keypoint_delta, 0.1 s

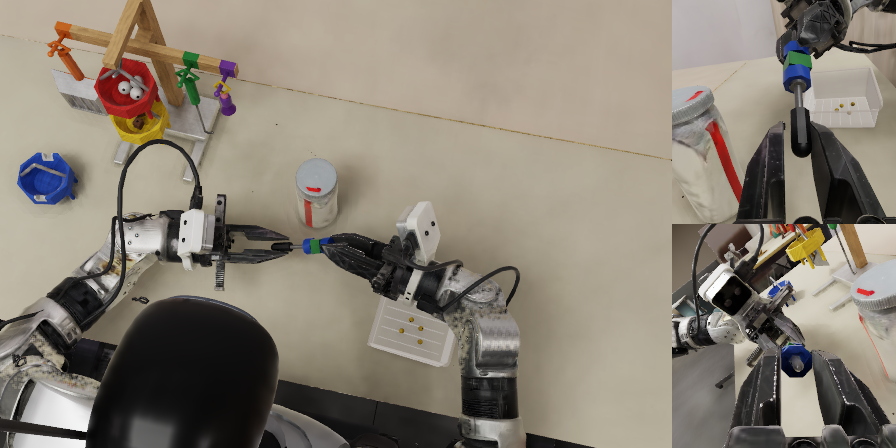R -2 870 297, -90 10 43, 41 53 74, 17. L -67 901 308, 100 0 -4, -4 18 -98, 11. Camera 992, 0 94 35, 100 0 0

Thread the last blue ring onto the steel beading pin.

R500499501495494488504507508 L500500500500498510500502489
